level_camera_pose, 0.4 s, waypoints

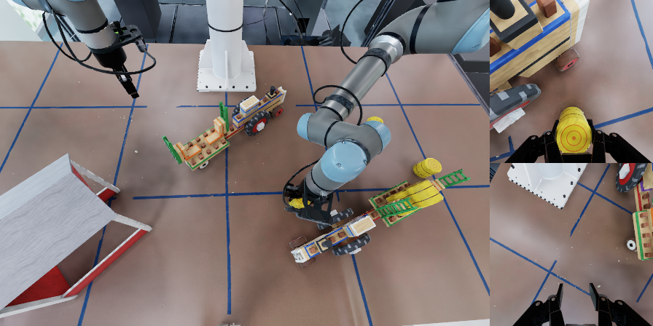R -352 529 510, 0 100 0, 54 0 -84, 55. L 218 666 177, -1 100 -1, -98 -1 22, 61. Camera 700, 4 90 42, 100 -5 0
R412632378500600500554500416055 L555667294499600499402499522061

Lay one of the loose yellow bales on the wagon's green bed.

R431610373524596489572474436080 L550637297489599495408491537051
